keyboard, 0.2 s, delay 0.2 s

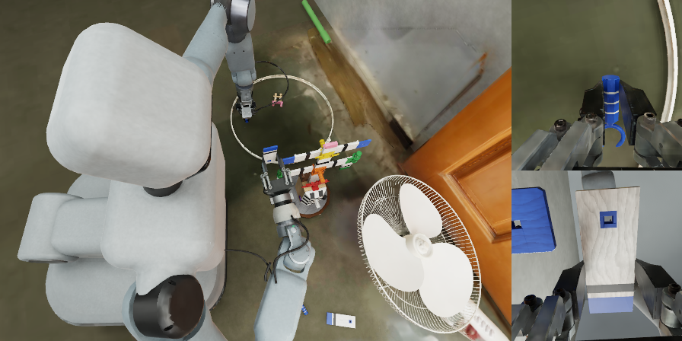R 43 804 378, -25 -14 96, -97 0 -25, 42. L -44 1222 766, 2 99 -11, -99 0 -13, 13. Camera 1290, 0 93 38, 100 0 0

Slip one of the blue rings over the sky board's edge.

R> d1 r1 x42 L> x13
